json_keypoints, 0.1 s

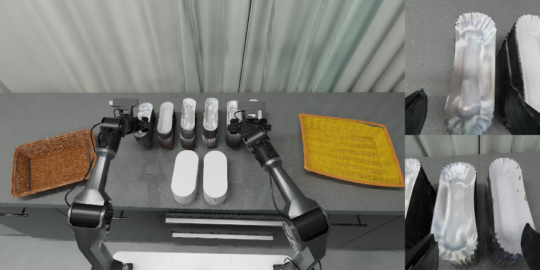R 472 -164 203, 75 -1 -66, -1 -100 0, 71. L 495 249 179, 67 -2 -74, -3 -100 1, 70. Camera -106 -21 986, 56 2 -83, 0 -100 -2
{"right": {"points": [382.2, -163.1, 282.5, 472.2, -118.6, 202.6, 471.5, -209.4, 203.0]}, "left": {"points": [414.8, 252.0, 268.0, 493.6, 204.3, 178.9, 496.1, 294.0, 178.4]}}

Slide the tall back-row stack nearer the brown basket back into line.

{"right": {"points": [356.0, -196.3, 277.9, 446.5, -152.1, 198.6, 445.7, -242.2, 198.6]}, "left": {"points": [383.1, 258.6, 279.7, 464.5, 211.4, 192.5, 466.0, 301.9, 191.9]}}
